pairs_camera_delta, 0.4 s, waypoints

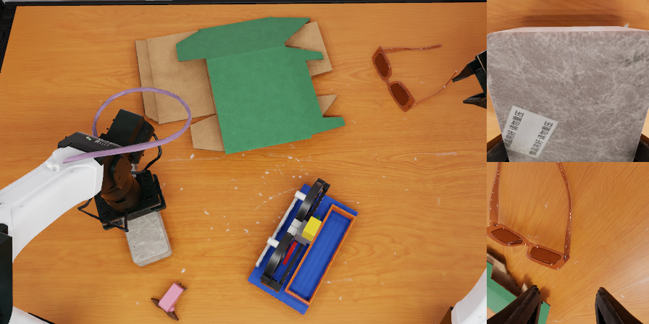R 401 -133 858, -35 12 93, 47 88 6, 41. L -190 92 867, 7 40 91, 94 -34 8, 65. Camera 850, -2 -40 -92

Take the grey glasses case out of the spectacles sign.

R: position x=+1 y=-1 z=+9 rotation rx=-0.1 ry=-2.7 rz=+0.6 grip=-1 | L: position x=-8 y=+5 z=+3 rotation rx=+0.0 ry=-2.5 rz=+1.3 grip=-40
